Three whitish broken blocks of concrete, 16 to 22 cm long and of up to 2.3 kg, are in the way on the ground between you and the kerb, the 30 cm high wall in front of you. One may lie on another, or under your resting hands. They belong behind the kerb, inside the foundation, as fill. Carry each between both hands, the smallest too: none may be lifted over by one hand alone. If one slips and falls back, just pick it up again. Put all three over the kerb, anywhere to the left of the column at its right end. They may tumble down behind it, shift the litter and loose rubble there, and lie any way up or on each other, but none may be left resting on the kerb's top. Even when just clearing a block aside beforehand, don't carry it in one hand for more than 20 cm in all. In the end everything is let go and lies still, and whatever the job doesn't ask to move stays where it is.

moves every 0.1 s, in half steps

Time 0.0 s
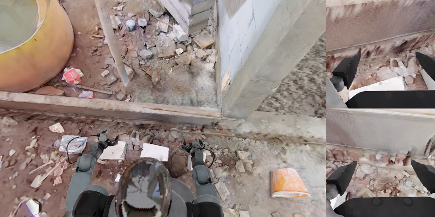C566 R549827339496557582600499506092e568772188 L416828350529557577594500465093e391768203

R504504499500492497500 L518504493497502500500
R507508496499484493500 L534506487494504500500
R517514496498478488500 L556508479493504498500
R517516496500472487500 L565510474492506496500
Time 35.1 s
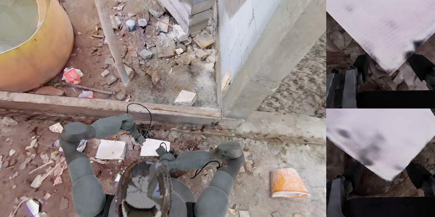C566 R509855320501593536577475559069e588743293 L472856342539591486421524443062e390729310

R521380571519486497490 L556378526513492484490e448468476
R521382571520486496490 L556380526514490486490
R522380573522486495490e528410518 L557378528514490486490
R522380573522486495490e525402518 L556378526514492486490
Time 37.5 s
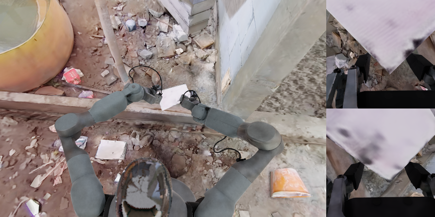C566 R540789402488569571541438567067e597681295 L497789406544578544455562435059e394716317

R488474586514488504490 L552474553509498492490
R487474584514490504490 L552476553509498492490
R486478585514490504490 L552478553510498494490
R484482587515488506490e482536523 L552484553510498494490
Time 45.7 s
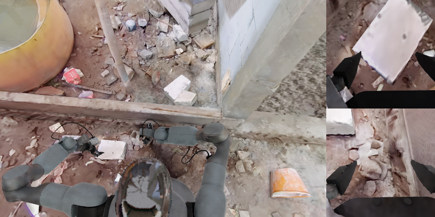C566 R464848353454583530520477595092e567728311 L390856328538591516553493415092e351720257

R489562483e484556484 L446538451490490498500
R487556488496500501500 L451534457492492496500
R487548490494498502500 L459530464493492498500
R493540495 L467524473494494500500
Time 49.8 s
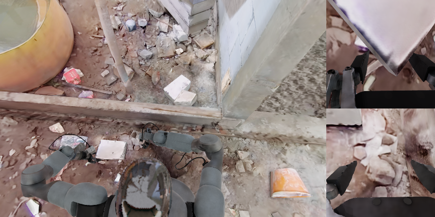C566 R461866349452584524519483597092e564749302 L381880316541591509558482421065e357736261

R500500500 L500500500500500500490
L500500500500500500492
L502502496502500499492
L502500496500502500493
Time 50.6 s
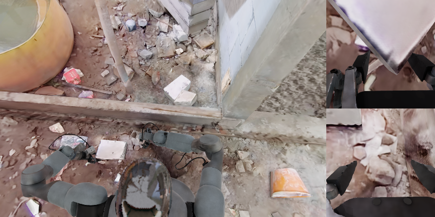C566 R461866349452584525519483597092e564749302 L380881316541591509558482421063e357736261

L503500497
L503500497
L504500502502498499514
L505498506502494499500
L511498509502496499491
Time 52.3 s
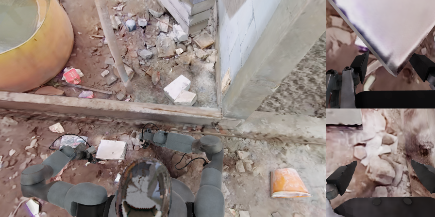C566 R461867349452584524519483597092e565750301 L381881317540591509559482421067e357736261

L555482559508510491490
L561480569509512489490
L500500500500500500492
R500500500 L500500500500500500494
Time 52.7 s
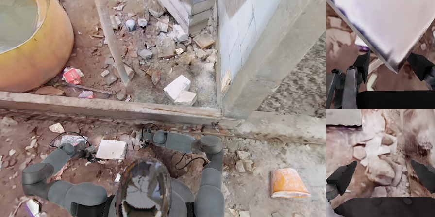C566 R461866349452584525519483597092e565750301 L380880316539592505555481418061e358736262

L504502499502498499495
L505502496
L504502499502500499506
L504502499
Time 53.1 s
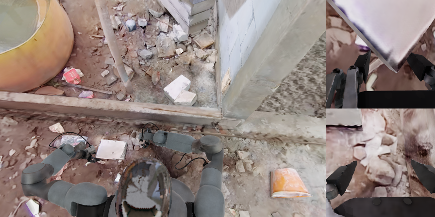C566 R461866349452584524519483597092e565750301 L380880316539592506555481419060e357736262

L504502499
L504502499
L506502498
L504502499
L504502499
L506502500502496499523
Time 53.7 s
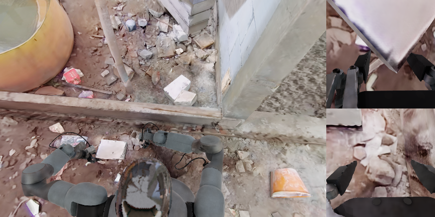C566 R461866349452584524519483597092e565750301 L380880316540592506556481419062e357736262

L507502502505492496523
L505500506505492496496
L498498513504492499487
L502498514503494500482
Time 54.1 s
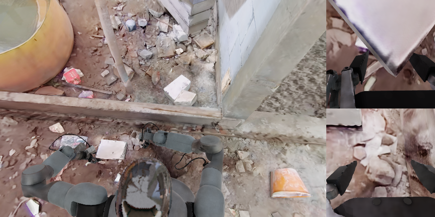C566 R461866349452584524519483597092e565750301 L381881317541591510559482421067e357736261

L513498510502498499488
L517496511502500499490
L523496515503500497491
L528494518503500495491
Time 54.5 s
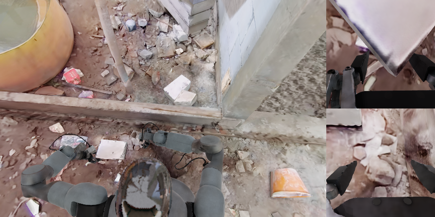C566 R461866349452584524519483597092e565750301 L381881317540591510559482422066e357736261

L531494521503500495490
L536492524505500493490
L542492528506500492490
L544490531506500492490
L550488534508502491490
L551488538508502491490
Re504508492 L552486543506504492490
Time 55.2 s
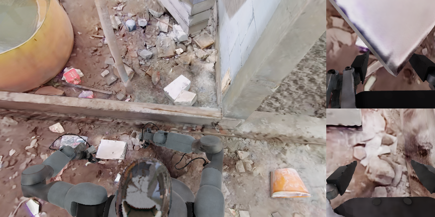C566 R461866349452584525519483597092e565750301 L381881317540591509559482421066e357736261

Re504508492 L555484550508508491490
L557482559508508491490
L500500500500500500490
L500500500500500500490
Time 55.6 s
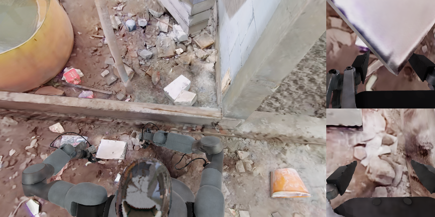C566 R460866349452584524519483597092e565751300 L381881317539592506556482419064e358737262

L503502497
L502502496
L503500497
L503500497
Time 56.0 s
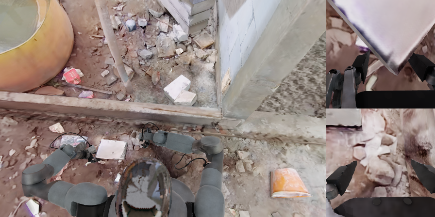C566 R461866349452584525519483597092e565751300 L381881317539592507557482419064e357737261

L503500497
L503500497
L503500497
R494500490 L495492491500500500529
R488500479 L487482485500500500529
R475500461498502504500 L477456488501510502523
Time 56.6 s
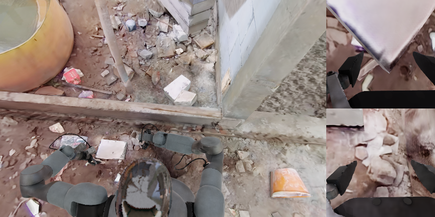C566 R459866347452584525520483596092e565752299 L381878314541591506555481419088e356734260

R466500450496504508500 L466436500504518505508
R471502456496502508500 L474442509507516505500
R476500465498502507500 L487454516507522505500
R480498473499504508500 L491458521505532506500
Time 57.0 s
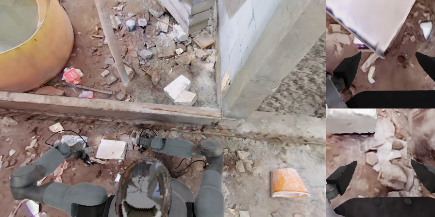C566 R455867339449582525523485596092e566756296 L378868313539592501541484410092e353727259

R477498470498504510500 L490460537508534506500
R481500471496504508500 L488468539509534508500
R479498476496504508500 L490474537509534508500
R479498476499504508500 L492478540508536506500
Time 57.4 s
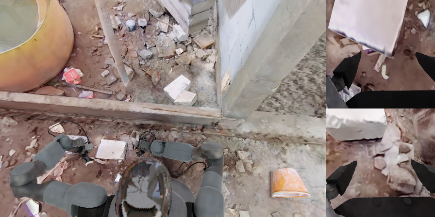C566 R451867334445580525526488596092e566759293 L378863319535594495516489402092e353725261

R479498476499504508500e505522478 L491482542508536506500
R480500473496504508500 L489484546509534508500
R479500476496504508500 L488488544509532508500
R481498477499504508500 L490490545508534506500
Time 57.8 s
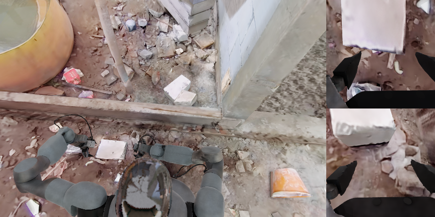C566 R448867330442577526529491595092e567763290 L379860326529595491489494401092e355728266

R481498477499504508500 L488494544508534506500
R479500476498504507500 L487494547508532506500e515522521
R478500477498504507500 L490496545508532506500e515522521
R477498475496504508500 L495498546508532506500
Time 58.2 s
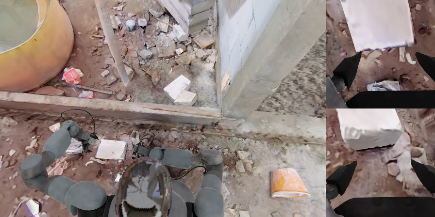C566 R445868325439575526533493594092e567765286 L379860333523597488464497407092e359732271

R474498475498502510500e497522474 L496500545509534508500
R475498477499502508500e495524473 L496502545509534508500
R478504477496504508500 L498504541508534506500
R479502481496504508500 L499506543508534506500
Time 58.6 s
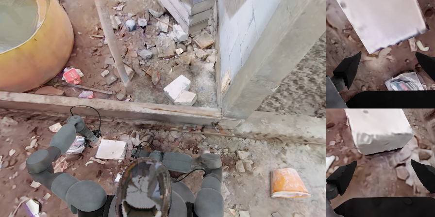C566 R441868320436572526535497594092e566769282 L381862340516598488440500420092e363735277

R476504481498504507500 L499510543508532506500
R472506479499504508500 L499514543508532506500
R467516476498504507500 L501530538508532506500
R468524480500504506500 L503540534507528505500
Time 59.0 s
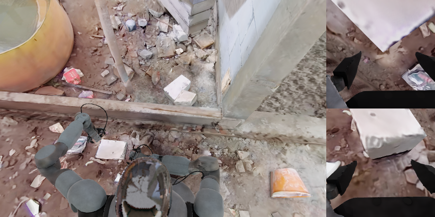C566 R435871316433569527537499593092e563773279 L384867346509599489422501438092e368738283

R473520486 L499534524504518505500
R482522494 L492526515503506503500
R487520503e479514484 L488524507
R487518503e481514484 L490524501
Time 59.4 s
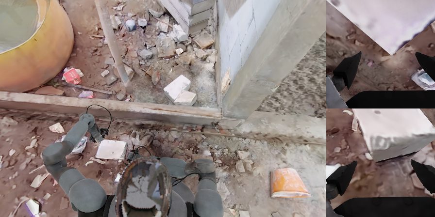C566 R432875315433568528538499593092e558775276 L385873348508599490418501443092e372742286

R490516503 L489520499e509498514
R488510505 L490514503e506494513
R490506506 L488508505503500503491
R491506505 L491508505503498503491
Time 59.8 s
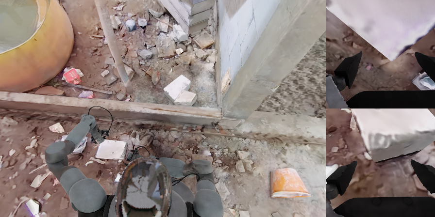C566 R431878316433569528538499592092e555777275 L386877347507599490418500443088e374743288

R491506505 L494510502501498502490
R490506506 L494512500501498502495
R491504505 L488506502
R494500502e495506491 L487502503e501490510
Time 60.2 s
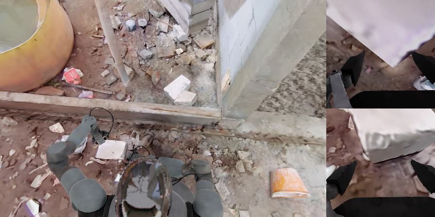C566 R430879317433568528538499593092e553777275 L387879346507599489418500443081e374744288

R494498500e499506490 L488498507e501488510
R496498498 L488494510
L489494512
L488496510
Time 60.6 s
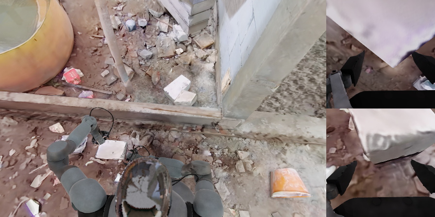C566 R430879317433568528538499592092e553778274 L386879346507599490418500443081e374743289

L490496506
L494498505
L497498503
hold
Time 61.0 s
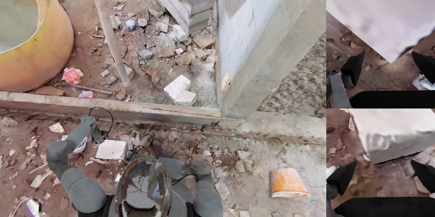C566 R429879317433568528538499592092e553778274 L385879347507599490418500442081e374742289

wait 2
R492502506 L505504493
R485506513498502501500 L507508486500502500500
R486506514498502501494 L508508485499502498494
R493506511500502500494 L505506488499502498494
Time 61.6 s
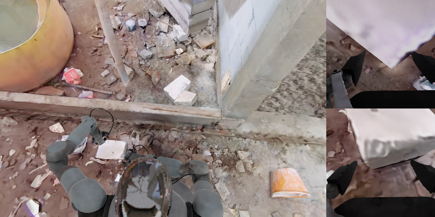C566 R427880319432568528538500592090e550778275 L386880346507599490418500443078e374742289

R495504509500502500488 L507504489500502500488
R489500512500500500488 L510504484500502500488
R488494510501500502488 L513504484499502498488e498490507
R489490509503500503488e496504493 L515504490497502497488e503490510
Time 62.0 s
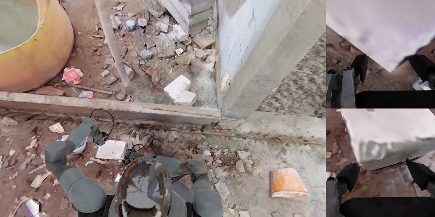C566 R426880320433569528539500592077e549778275 L386880344506599491417500444064e373741289

R483484504501500504488e495506491 L522504492497502497488
R478480505501500504488 L528506492496502495488
R475476508502500506494 L530506493498502494494
R472470510504500507494 L533506490498502494488
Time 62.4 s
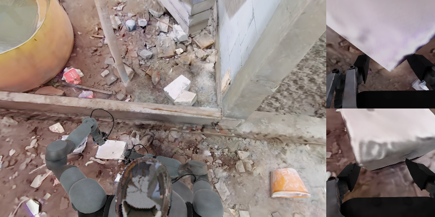C566 R426880320433569528539500592076e549779274 L386880344506599490417499444061e374741289

R468466511504498507494 L536506490498502494494
R463462512504498507504 L538504492499502493494
R459458514505498509500 L539504493499502493494e505494512
R455454515505500512500 L540502495498502491504e506492513
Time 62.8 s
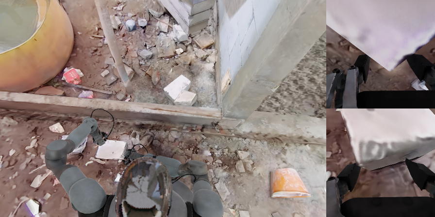C566 R426880320433569528539500592076e549778274 L386880345505599491417499444060e373740290

R453446516505500512500 L542498494498502491500
R452438517505498512500 L545492494498504491500
R453422519506498513500 L546476495498504491500
R457410520506498513500e514498501 L548464498499502490500
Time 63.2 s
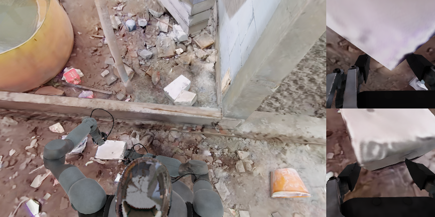C566 R426877320433569527538500593075e551778275 L385877344504599490417498444059e372737290

R467390526507500512500e528494502 L556440508501502489500
R474374528507500512500 L562422511501502489500
R487354537509496511504 L572402523504500486504
R496340548512494511500 L578390534507498486500
